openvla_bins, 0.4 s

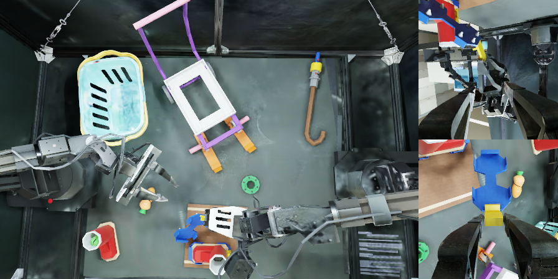R 7 204 669, -55 26 79, -83 -28 -49, 22. L -101 127 650, 78 53 33, 52 -85 11, 32. Camera 866, -1 -15 -99

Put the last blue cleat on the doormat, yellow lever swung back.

135 130 142 90 125 171 0 128 128 128 128 128 128 144
